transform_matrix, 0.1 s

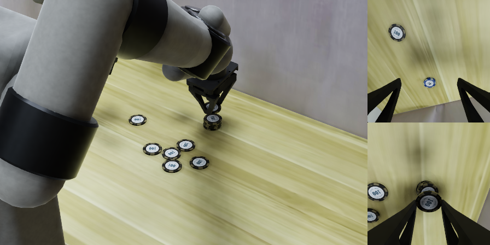R 566 44 56, 14 5 -99, 99 0 14, 39. L 430 273 113, 1 -1 -100, -94 34 -1, 88. Camera -343 -554 768, 66 49 -57, 60 -80 0
right matrix: -0.004 0.991 0.136 0.566 0.999 -0.002 0.048 0.044 0.048 0.136 -0.990 0.056; gripper: 0.039
left matrix: -0.342 -0.940 0.007 0.430 -0.940 0.342 -0.008 0.273 0.005 -0.010 -1.000 0.113; gripper: 0.088

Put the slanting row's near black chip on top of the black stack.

right matrix: -0.005 0.990 0.142 0.566 0.999 -0.002 0.053 0.041 0.052 0.142 -0.988 0.046; gripper: 0.033
left gripper: 0.090
